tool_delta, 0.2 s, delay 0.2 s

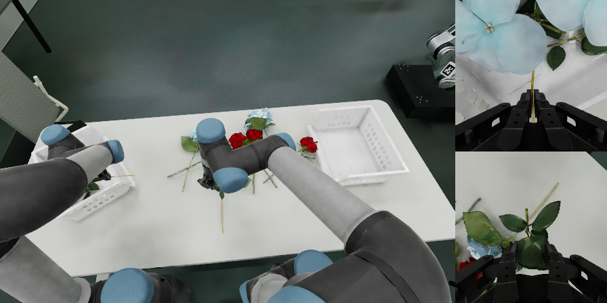R -54 795 416, 0 100 0, -75 0 -67, 30. L -516 908 508, 18 98 1, -4 -1 100, 4. Camera 976, -2 82 57, 100 2 0

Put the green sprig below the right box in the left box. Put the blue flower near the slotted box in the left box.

R470530493500500503470 L501499501500500500496
